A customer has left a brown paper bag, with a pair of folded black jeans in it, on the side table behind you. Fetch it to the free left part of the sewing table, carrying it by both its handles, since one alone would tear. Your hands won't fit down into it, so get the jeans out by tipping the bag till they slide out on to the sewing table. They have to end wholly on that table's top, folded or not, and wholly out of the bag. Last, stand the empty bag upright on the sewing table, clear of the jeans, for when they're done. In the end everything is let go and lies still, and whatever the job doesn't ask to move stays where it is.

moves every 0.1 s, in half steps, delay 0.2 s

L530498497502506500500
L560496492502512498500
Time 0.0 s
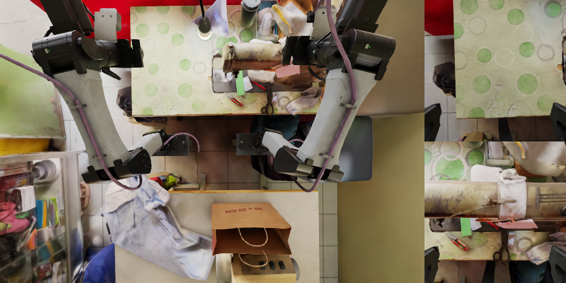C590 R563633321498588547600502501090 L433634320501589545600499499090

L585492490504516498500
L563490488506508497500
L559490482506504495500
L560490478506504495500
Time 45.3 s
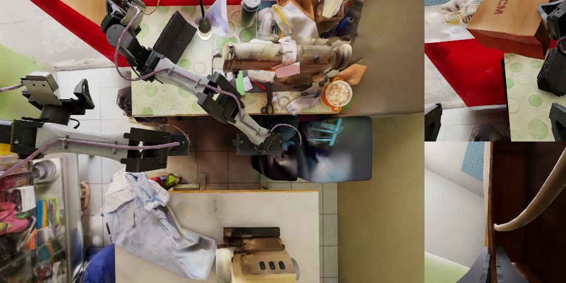C590 R417634359454503589551583524003 L393627297495539592599512501088

R502492458509478443498
R506494455509476443498
R510494455509476445498
R513494452509474445498
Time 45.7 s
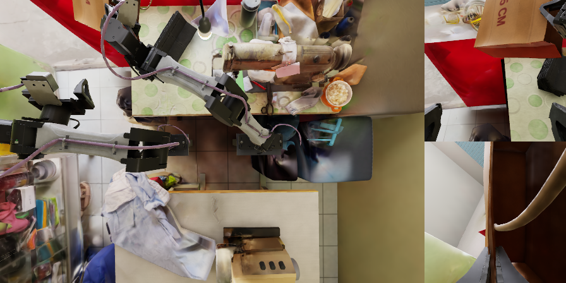C590 R418633354447515583568566532003 L393627297495539592599512501088

R515494450509472447498
R519496446509472447498
R523498446509470447498
R527502443509470449498
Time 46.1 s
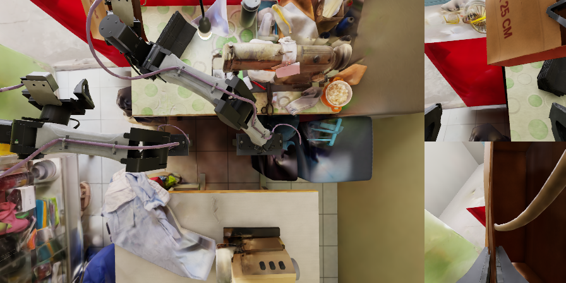C590 R420632347441527576577546543003 L393627297495539592599512501088

R530504441509468449498
R534506440509466449498
R536506438507464451498
R541512442507464453498
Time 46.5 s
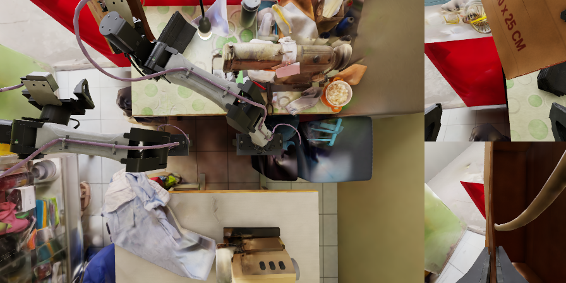C590 R425632341438539569579528555003 L393627297495539592599512501088

R545520445507462453498
R549528449507462453498
R552532453506460455498
R556534452504458457498
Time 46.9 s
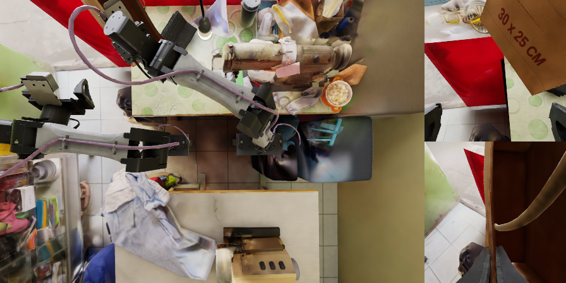C590 R431633332437552558571510569003 L393627297495539592599512501088

R560534454504458459498
R566532451504456461498
R565530447502454464498
R567528441501452466498
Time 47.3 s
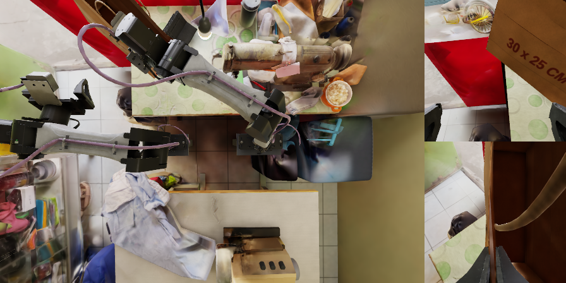C590 R440638325439565545557496582003 L393627297495539592599512501088

R568528437499450468498
R570530433497448470498
R572530431495448472498
R551524447496460480498
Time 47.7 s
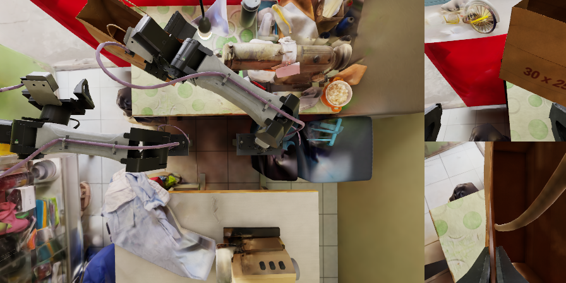C590 R451641316442575531536490593003 L393627297495539592599512501088

R551528445496462482498
R551534441494462484498
R546532451495468486498
R538544456495474490498
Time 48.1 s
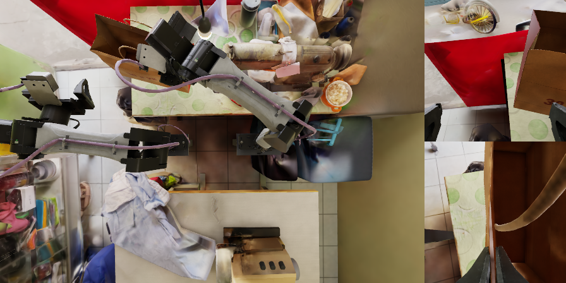C590 R460645307445582516514490598003 L393627297495539592599512501088

R530558459497480494498
R525564463498484496498
R512560475500488500498
R497546486503492506498
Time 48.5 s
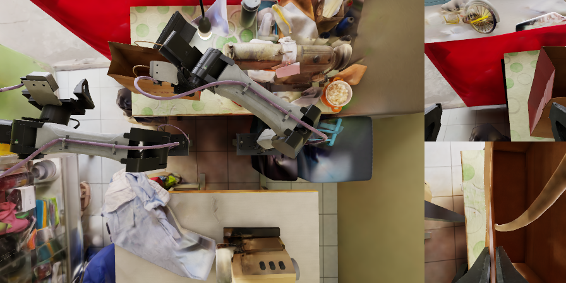C590 R467653301450586509505492600003 L393627297495539592599512501088

R493542491503494508498
R491534493503496508498
R487522493503496510498
R485516495503496510498
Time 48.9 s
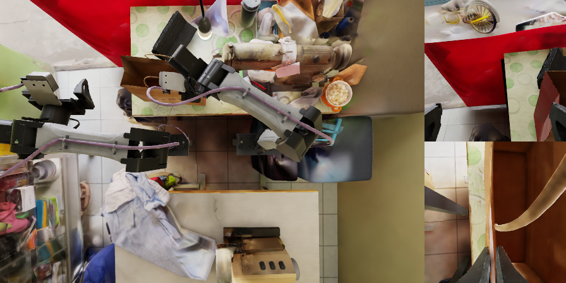C590 R469662299450586508504493600003 L393627297495539592599512501088

R487514495503496508498
R487514495503498506498
R489516493501498506498
R491518493
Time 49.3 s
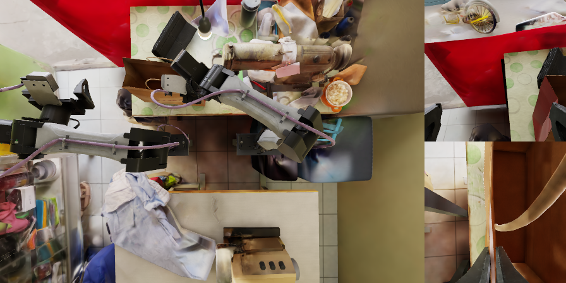C590 R469665299449586509503492600003 L393627297495539592599512501088

R493518495
R492514497
R492506497
R492502497
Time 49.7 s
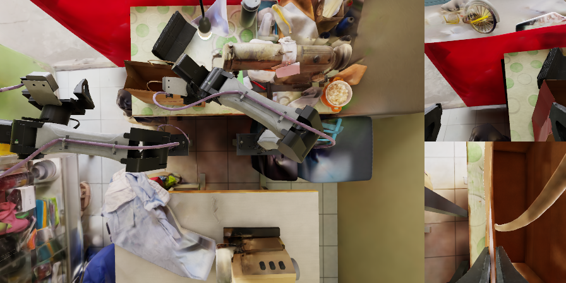C590 R469668298449585509503492600003 L393627297495539592599512501088

R494502497
R493504495
R495504494
R495502494
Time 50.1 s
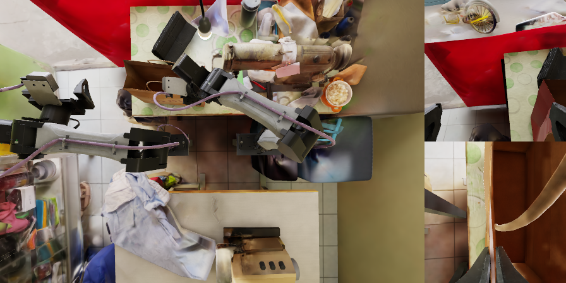C590 R468668298448585509503491600003 L393627297495539592599512501088

R496500496
R496498498
hold
hold
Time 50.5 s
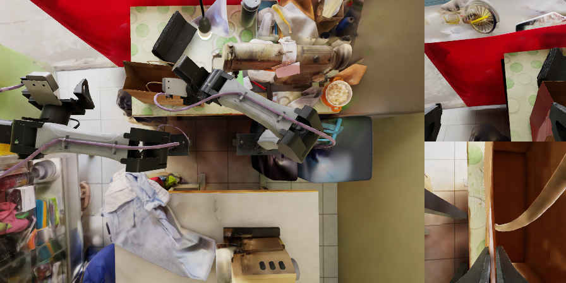C590 R468668298447584509502491600003 L393627297495539592599512501088

hold
hold
R502500500500500498534
R502500500500500498534
R502500500500500498523
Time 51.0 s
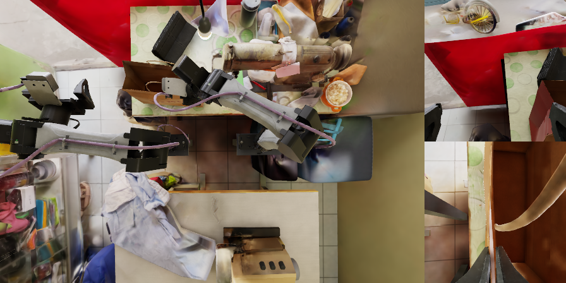C590 R468668298447584509503492600013 L393627297495539592599512501088

R502502500
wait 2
R518470498
R536438499
R554408501
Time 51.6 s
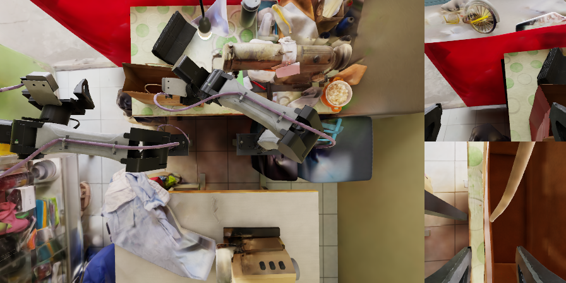C590 R468668297447585508502492600036 L393627297495539592599512501088

R565394504
R587408504
R600428500497496494500
R616440499495494490500
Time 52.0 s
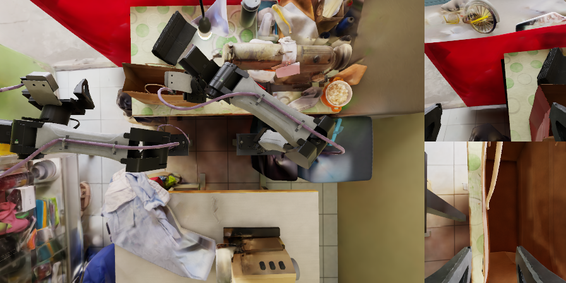C590 R478649299444582512505489599036 L393627297495539592599512501088

R620440496493492491500
R583462490493490493500
R546486481493488495500
R516508476493486495500
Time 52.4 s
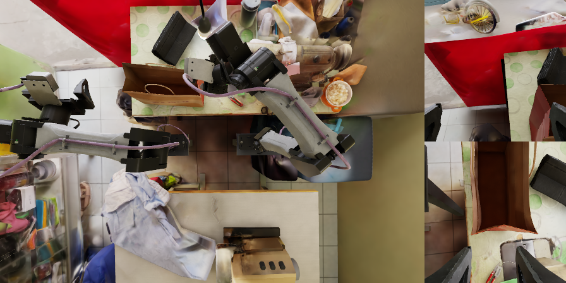C590 R494639302445583513508489599036 L393627297495539592599512501088

R505510485494490497500
R503508492496494496500
R502506496496496496500
R502506498
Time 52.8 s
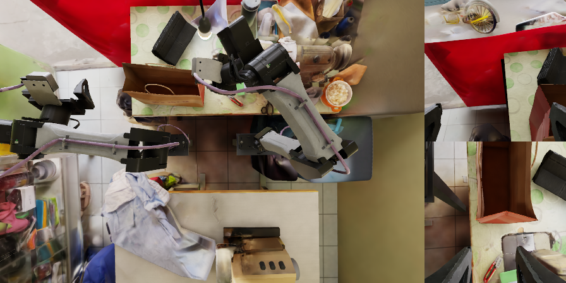C590 R495639300446584510504491599036 L393627297495539592599512501088

hold
R498502502
R496500504
R498498504
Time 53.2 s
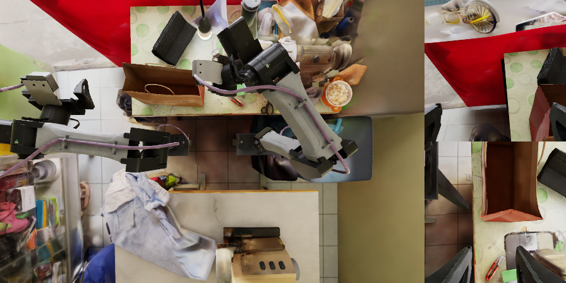C590 R495640299447584507502492600036 L393627297495539592599512501088

hold
hold
hold
hold
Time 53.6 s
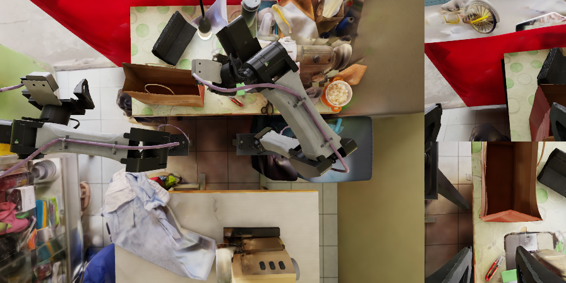C590 R495640299447584508502492600036 L393627297495539592599512501088

hold
hold
hold
hold
